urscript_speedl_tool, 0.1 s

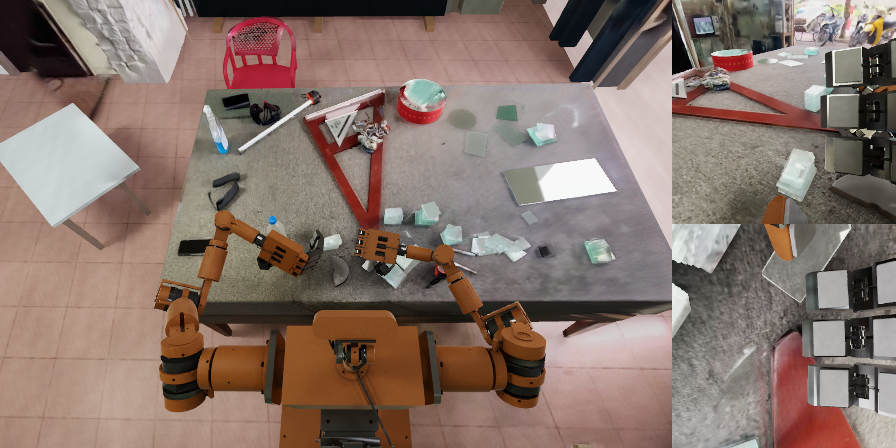R 140 1361 592, 25 96 16, 41 5 -91, 25, tips -134 -58 126, -124 -86 123, -102 -114 123, -80 -139 110. L -145 1212 584, 15 51 85, 93 -36 5, 44, tips -133 60 129, -139 111 126, -114 137 127, -89 161 115. Camera 1374, -1 87 49, 100 1 0

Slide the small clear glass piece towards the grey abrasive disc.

speedl(in_tool([-0.010, 0.009, -0.001, -0.03, -0.03, -0.08]), a=5) # right
rq_move(199) # right
set_thumb([0.000, 0.000, 0.000]) # right
set_index([0.000, 0.000, 0.000]) # right
set_middle([0.000, 0.000, 0.000]) # right
set_ring([0.000, 0.000, 0.000]) # right
speedl(in_tool([0.000, 0.000, 0.000, 0.00, 0.00, 0.00]), a=5) # left
rq_move(165) # left
set_thumb([0.000, 0.000, 0.000]) # left
set_index([0.000, 0.000, 0.000]) # left
set_middle([0.000, 0.000, 0.000]) # left
set_ring([0.000, 0.000, 0.000]) # left
